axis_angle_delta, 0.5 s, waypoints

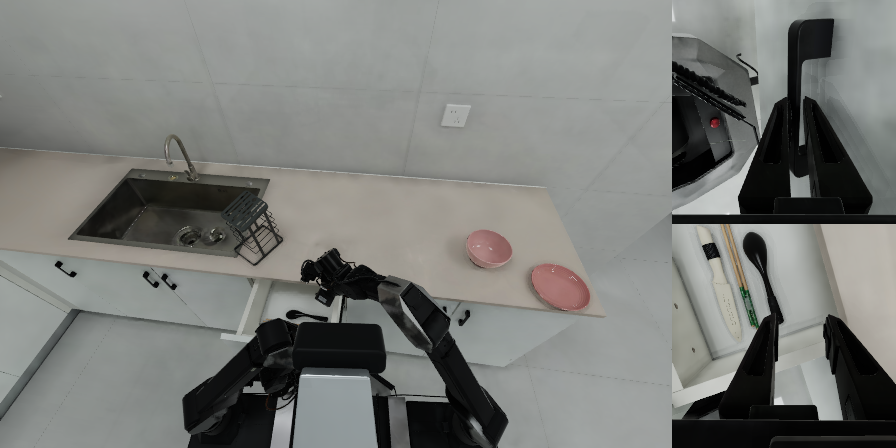R 338 72 60, 31 47 -83, 91 -40 11, 27. L 160 204 -124, 49 21 -85, 87 -8 48, 8. Camera -97 -12 903, 64 4 -76, 4 -100 -2

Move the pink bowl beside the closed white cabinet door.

right position: 8.8 -12.1 1.5; rotation: 0.19 0.40 -0.90 41.5; gripper: 2.7
left rotation: 0.16 0.93 -0.33 0.9; gripper: 0.0
